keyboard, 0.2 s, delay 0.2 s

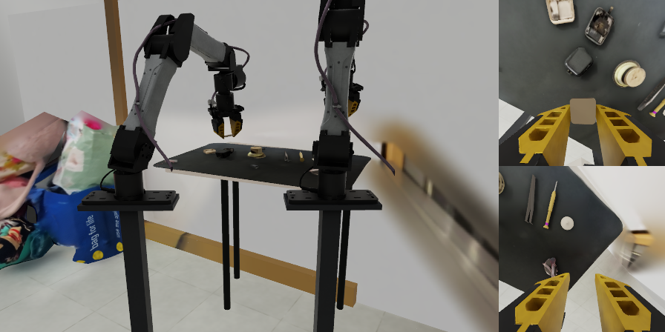R 277 151 1129, 7 97 22, 97 -12 23, 34. L -71 222 1195, 6 99 10, 92 -9 38, 31. Camera 312, 0 27 96, 100 0 0

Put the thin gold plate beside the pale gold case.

L> a21 w19 e2 j1 x5
